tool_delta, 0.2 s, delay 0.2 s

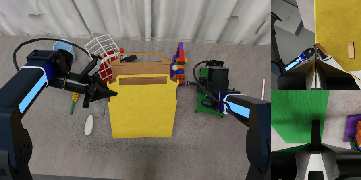R 276 790 361, 14 79 60, -98 0 22, 16. L -79 610 247, 93 35 -13, -3 43 90, 2. Camera 873, -2 92 39, 100 2 0

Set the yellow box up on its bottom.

R528486467524495531484 L521481511495499516498
